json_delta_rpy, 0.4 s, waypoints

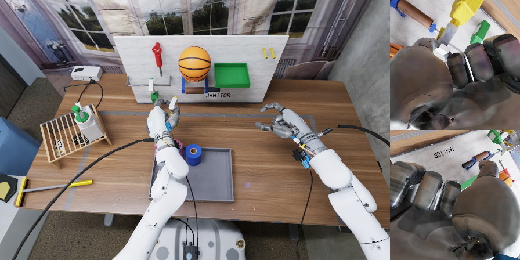R 581 -216 231, 33 75 -58, -91 41 0, 52, tips -62 -129 236, -59 -193 238, -27 -138 139, -6 -140 136, 14 -147 129. L 655 100 210, 78 -38 -50, 43 90 -1, 16, tips -57 144 234, -58 171 237, -27 136 142, -7 138 139, 12 145 130. Camera 152 3 853, 52 1 -85, 2 -100 -1

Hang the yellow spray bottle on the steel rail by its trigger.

{"right": {"position": {"x": 0.5, "y": -0.2, "z": 0.5}, "rotation": {"roll": 0.1, "pitch": -0.3, "yaw": 0.1}, "grip": 0.53, "thumb": {"thumb_x": -0.4, "thumb_y": 1.0, "thumb_z": 0.1}, "index": {"index_x": 0.0, "index_y": -0.1, "index_z": 0.0}}, "left": {"position": {"x": 14.2, "y": 118.9, "z": 17.4}, "rotation": {"roll": -0.9, "pitch": 0.4, "yaw": 14.5}, "grip": 0.00, "thumb": {"thumb_x": -0.2, "thumb_y": -0.4, "thumb_z": 0.2}, "index": {"index_x": 0.3, "index_y": -0.7, "index_z": -0.2}}}
